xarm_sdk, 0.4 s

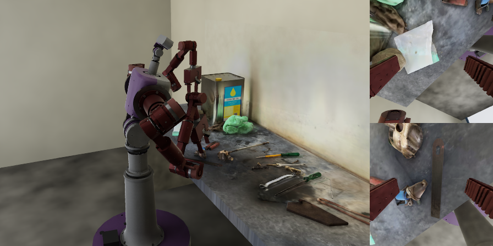R 363 -14 102, 29 1 -96, -61 -77 -19, 92. L 418 379 302, -1 1 -100, -69 -72 0, 92. Base. Head 0 36. Camera -210 -1603 852, 26 90 -34, 96 -28 0
right.set_servo_cartesian([363.2, -13.8, 101.5, -169.1, -12.6, -40.5])
right.set_gripper_position(850)
left.set_servo_cartesian([418.0, 379.1, 301.7, 179.9, 0.6, -43.7])
left.set_gripper_position(850)
base.move(0.0, 0.0, 0.0)
head.move(0.0, 36.1)

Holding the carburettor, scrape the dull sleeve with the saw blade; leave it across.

right.set_servo_cartesian([363.4, -13.9, 101.4, -169.1, -12.6, -40.4])
left.set_servo_cartesian([418.0, 378.8, 301.7, 179.8, 0.5, -43.6])
base.move(6.2, -6.6, 0.3)
